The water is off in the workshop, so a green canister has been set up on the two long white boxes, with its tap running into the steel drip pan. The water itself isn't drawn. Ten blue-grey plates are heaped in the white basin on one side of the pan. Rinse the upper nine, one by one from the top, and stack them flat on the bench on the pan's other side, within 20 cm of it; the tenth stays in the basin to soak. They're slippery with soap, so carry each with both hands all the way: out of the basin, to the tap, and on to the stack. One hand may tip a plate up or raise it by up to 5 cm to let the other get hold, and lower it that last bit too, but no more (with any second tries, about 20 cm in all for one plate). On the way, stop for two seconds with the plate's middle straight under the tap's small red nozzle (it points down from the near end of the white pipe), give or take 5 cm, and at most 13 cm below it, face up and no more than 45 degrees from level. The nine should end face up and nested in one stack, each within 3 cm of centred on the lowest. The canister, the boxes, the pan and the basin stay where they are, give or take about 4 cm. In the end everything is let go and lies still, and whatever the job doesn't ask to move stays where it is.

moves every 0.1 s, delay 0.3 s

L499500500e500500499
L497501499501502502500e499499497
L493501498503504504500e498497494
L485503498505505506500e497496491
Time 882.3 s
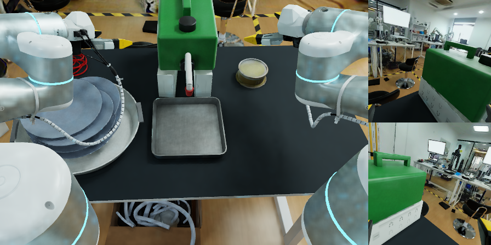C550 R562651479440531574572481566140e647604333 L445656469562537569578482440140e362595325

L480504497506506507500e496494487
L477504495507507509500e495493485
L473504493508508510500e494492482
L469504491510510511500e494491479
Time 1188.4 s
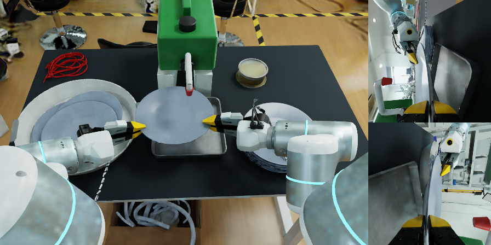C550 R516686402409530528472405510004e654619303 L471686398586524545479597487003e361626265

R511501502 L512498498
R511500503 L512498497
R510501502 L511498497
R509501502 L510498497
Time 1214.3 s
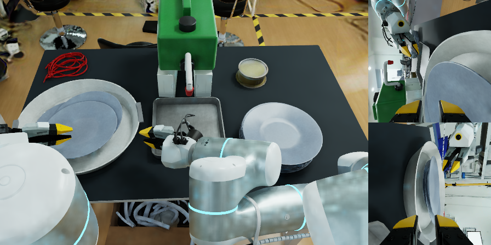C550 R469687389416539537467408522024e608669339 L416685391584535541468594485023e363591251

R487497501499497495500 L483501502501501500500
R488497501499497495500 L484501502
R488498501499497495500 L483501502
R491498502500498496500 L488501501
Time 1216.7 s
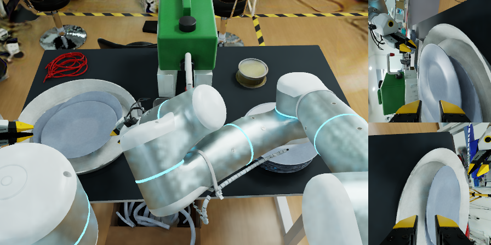C550 R449688388433571522435430530024e569643379 L387685393585535540468594486023e361590257

R498500503500501498500 L496500500
R498501503 L497500500
R498499503 L497500500
R499501503500500498500 L497500500
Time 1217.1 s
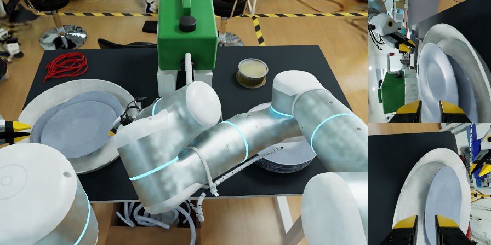C550 R447688388435573521433432531024e566643380 L384685394585535540468594486023e360590258

R499501503 L497500501
R498499504500500498500 L497500501
R499500503 L498500500
R497499504500501498500 L498501500
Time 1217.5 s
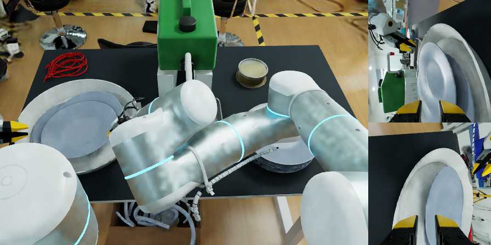C550 R446689388436574521432433531024e564643380 L383685394585535540468594486023e360590258

R498501503 L497501500
R497500503499500499500 L497500500
R500502501 L498500500
R500499503
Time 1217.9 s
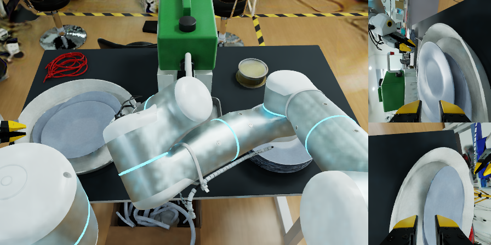C550 R445688389438576521431435531024e562643380 L381685394585535540468594486023e360590259

R499498503
R499498503 L502500500
R500499503 L503500500
R500499503 L502500500
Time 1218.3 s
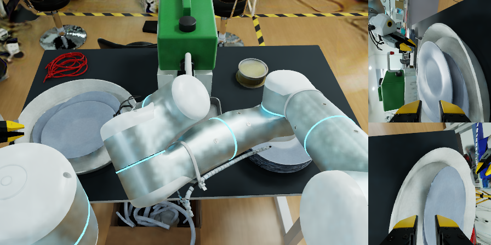C550 R445689388439577519430436532024e561643380 L380686394585535540468594486023e360590259

R500499502
R500499502
R500499502
R500500502
R500500502
R500500502
R500500502
R501500502
R497504503
R494508503
R492511503
R494512502
R494510502499501499500
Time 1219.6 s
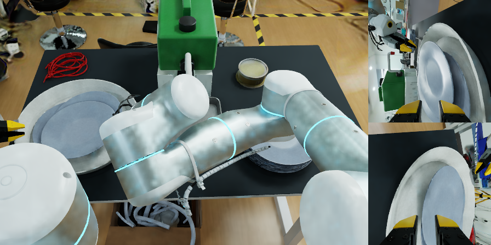C550 R444689389438576520430436531024e560643380 L380685394585534540468594486023e360590259

R495509502
R495508502
R496509501
R495506501
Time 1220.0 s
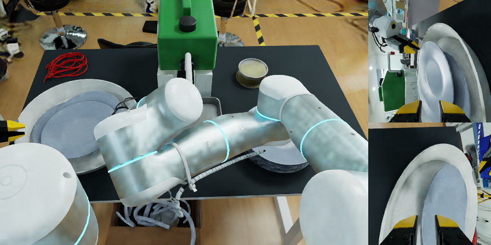C550 R441692390439577520430436532024e558646379 L380685394585534540468594486023e360590259

R496506501
R497505502
R497505501
R497505501
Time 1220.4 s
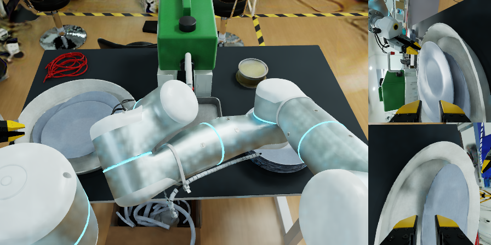C550 R440695390439577520430436532024e556648378 L380685394585534540468594486023e360590259

R496505501
R496505502
R496504502
R497504501
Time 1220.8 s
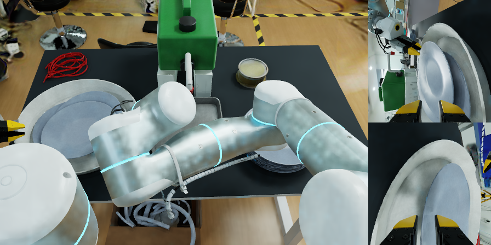C550 R439696391439577520430436532024e555649377 L380685394585534540468594486023e360590259

R496504501
R496504501
R496505502
R497504502
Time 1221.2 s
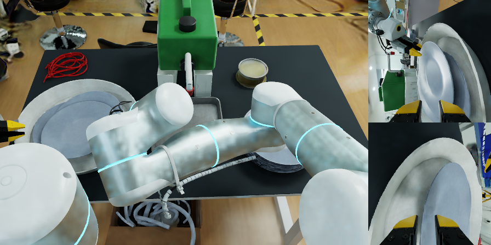C550 R437698391439577520430436532024e554650377 L380685394585534540468594486023e360590259

R499503501
hold
hold
hold
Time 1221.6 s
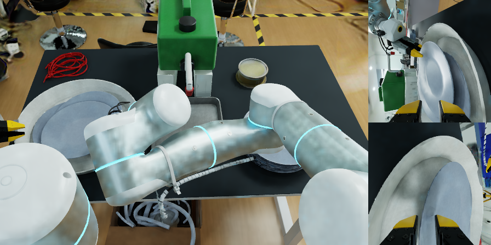C550 R436699392439577520430436533024e553651376 L380685394585534540468594486023e360590259

R500501500500500500476 L500500500500500500505
R500501500500500500476 L500500500500500500505
R500497500501500503484
R500494500502500506484
R501494499503500507485 L501500500
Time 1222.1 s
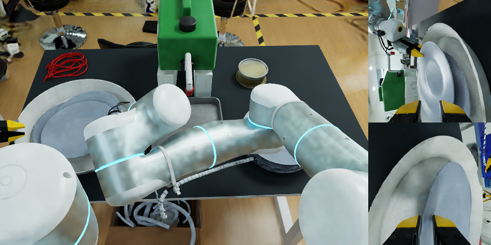C550 R436699392439577520430436532017e554651376 L380685394585534540468594486026e360590259

R500494498503500507487
R500496497502500506488
R500498497501500504490
R500497498502500505490 L500501500
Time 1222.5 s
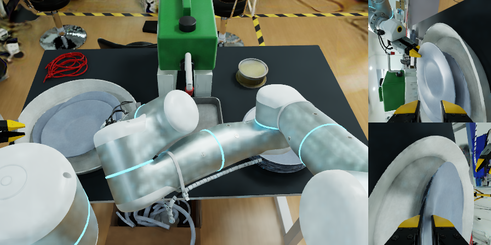C550 R436696393433571523436429530012e558651376 L381685394585534540468594486028e360590259

R499496499502500507491
R500499498502500508493 L501500500
R500499499503500508493
R501501498501500504495
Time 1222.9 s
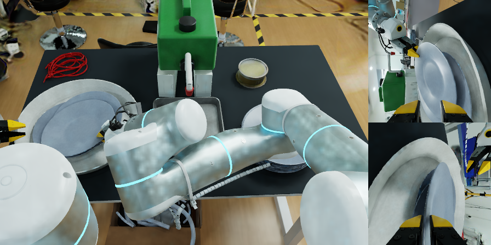C550 R435694393428564526442423527008e563654374 L381685394585534540469594486028e360590259

R501501498501500504500
R500497501502501507500 L499500500
R501501500502501508500 L500500500
R501501501502501508500
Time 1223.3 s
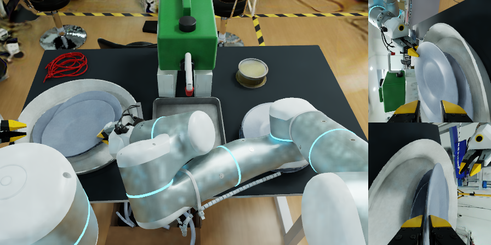C550 R435692393422556528449417524005e569658370 L382685394585534540469594487028e360591259

R501499502501501505500
R500497503503501509498 L500500500
R498492505506501515498 L501500500
R504505503505502515498 L501500500
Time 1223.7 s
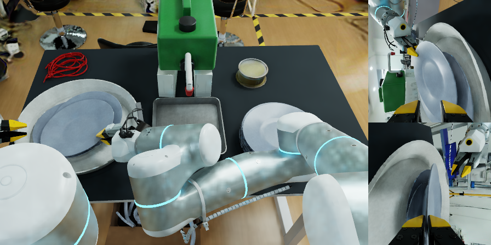C550 R435692392417547530458412521003e575665362 L382685394585534540469594487028e360591259

R505509503504503514498 L501500500
R505506504502503509498
R506507504499503503498
R502500504
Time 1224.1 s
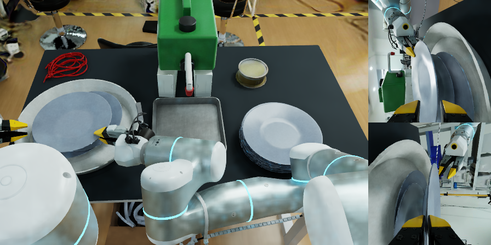C550 R433689393409527532476404512003e583677347 L382685394585534540469594487028e360591259

R500495503
R500495502
R500495502
R500495502
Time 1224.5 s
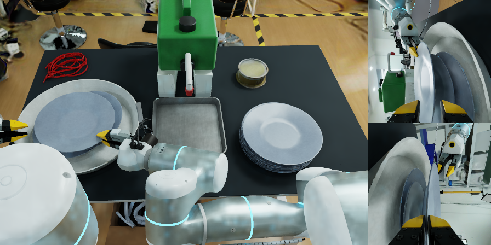C550 R435692393409523534481403513003e586683335 L382685394585534540469594487028e360591259

R500495502
R499495502
R499496501
R499497501
R500498501
R500498501
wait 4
L504502502
L508503504
L511503505
L512503505
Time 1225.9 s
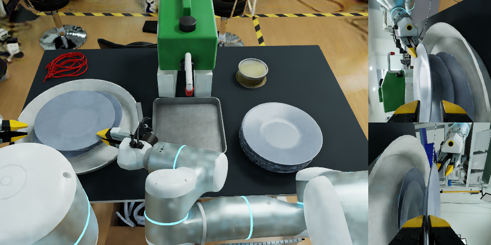C550 R435691394409522535481403513003e585683335 L382686394585534540468594486028e360591259

L511503505
L510503504501501500500
L509502504
L508501504
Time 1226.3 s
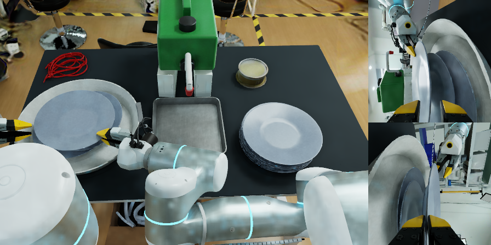C550 R435691394409522535481403513003e585683335 L385687396585535540468594486028e360592260

L507501504
L507501503
L506501503
L506501503
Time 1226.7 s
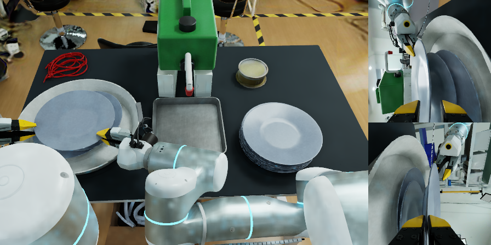C550 R435691394409522535481403513003e585683335 L387688397585535540468594487028e359593260

L506501503
L506501503
L506501503
L506501503
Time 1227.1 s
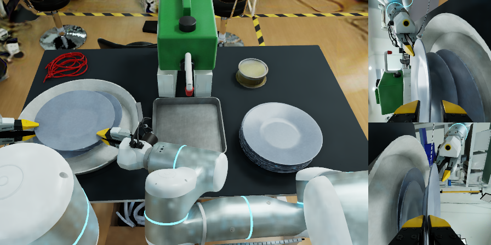C550 R435691394409522535481403513003e585683335 L389689398585535540468594487028e359593260

L506501503
L506501503
L506501503
L506501503
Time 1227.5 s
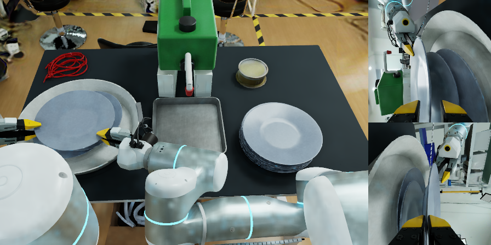C550 R435691394409522535481403513003e585683335 L390689398585535540468594487028e359594261

L505500503
L503500502
L502500502
L502500501
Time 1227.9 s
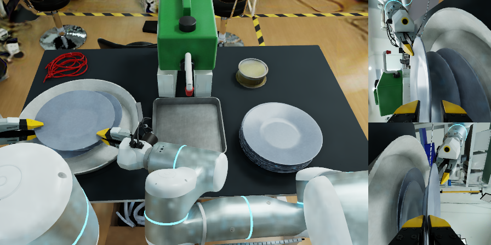C550 R435691394409522535481403513003e585683335 L391690399585535540468594487028e359594261

L502500501
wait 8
L500499501501500501472
L500499500500500501472
R500499500 L500498500500500500485
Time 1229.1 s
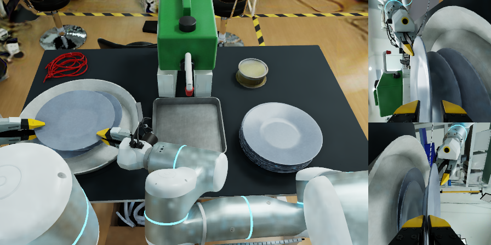C550 R435691394409522535481403513003e585683335 L392690399585534540468594487028e359595262

L499499499500500500495
R506498500 L505498499500500500495
R511497500 L511498499500500500495
R515496500 L515497499
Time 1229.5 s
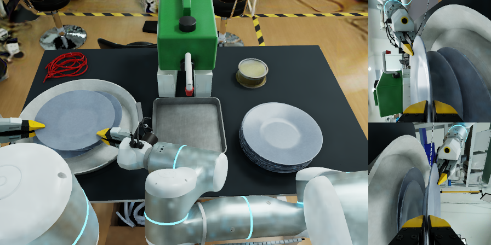C550 R435691394409522535481403513003e586683335 L392689400585535540467594487005e359594262

R514496499 L514496499
R515496499 L515496499
R514496499 L514497499
R515496500e516492501 L515497499
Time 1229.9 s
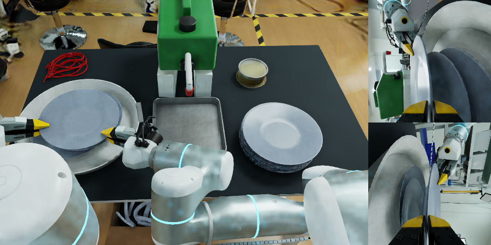C550 R439690394409522535481403512003e590682335 L397689400585535540468594488005e359594261

R514496499e515492501 L514497498
R514497499500499499498 L514498498
R514497500 L514498499499500499495
R514498500e514495494 L514499499
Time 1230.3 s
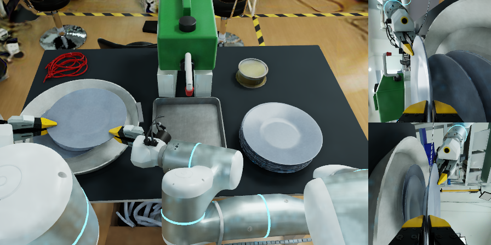C550 R445689394409522535481403513003e596679335 L403687400585535540467594488005e359594260

R515499500e513497491 L515500499
R516499500 L516501498
R516500499 L516501498
R516499499 L516501498
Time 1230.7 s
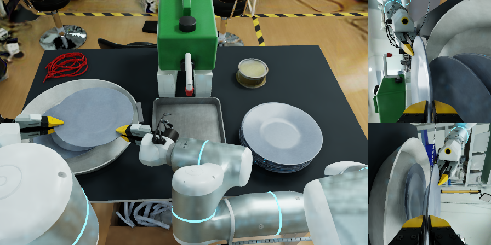C550 R450687394409523534480403512003e602676335 L408686401585534540468594488005e359594260

R516499500 L516501498
R511499500 L510501498
R511499500 L510501498499500499495
R513500500499500500498 L512501498
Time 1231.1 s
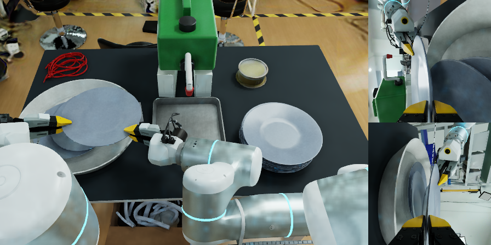C550 R456687395409523534480403512003e608674331 L414686401585534540468594488005e359595260

R516500500 L516501498
R516499500 L516501498
R516499500 L516501498
R516499500 L516501499500500499496
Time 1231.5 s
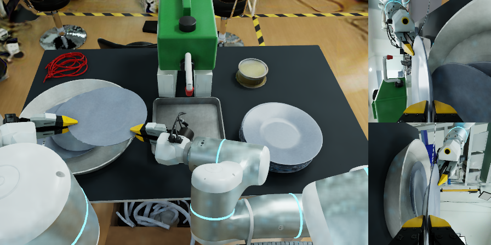C550 R461687395409523534480403513003e614671329 L419686401585534540469594487005e359596260

R516500501 L516501499
R517500501 L516501498
R512499500 L512501498
R512499500e510492496 L512501498
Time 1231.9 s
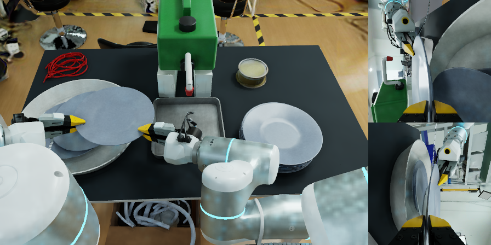C550 R467687395409523534480403513003e619668326 L425685401585533540469594487005e359597260

R514500501 L513502499499499499496
R516502501 L516502498
R517501501499500499498e513489492 L516502498
R517499501e513488492 L516501498
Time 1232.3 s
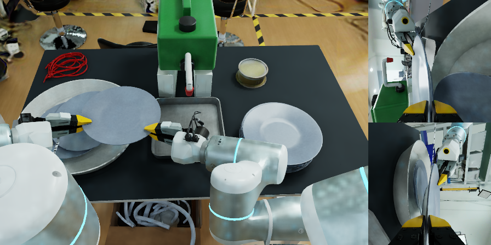C550 R472686395409523534480403513003e624665323 L430685401585533540469594488005e359599260

R517499502 L517501498
R517500501 L516501498
R517500501 L517501498500500499496
R513500501 L512501498e500508499
